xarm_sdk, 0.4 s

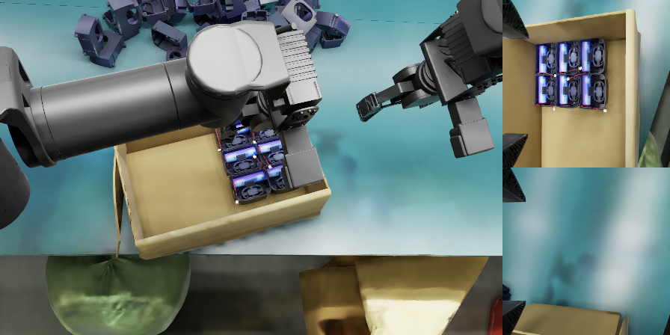R 531 -304 192, 20 5 -98, -28 96 0, 107. L 485 -76 195, 20 6 -98, -29 96 0, 106. Camera 144 -7 850, 38 -8 -92, -1 -100 8
right.set_servo_cartesian([531.2, -304.0, 191.6, -179.8, 11.8, -163.6])
right.set_gripper_position(845)
left.set_servo_cartesian([485.1, -76.3, 194.7, 179.8, 12.2, -163.5])
left.set_gripper_position(835)

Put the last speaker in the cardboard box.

finish()
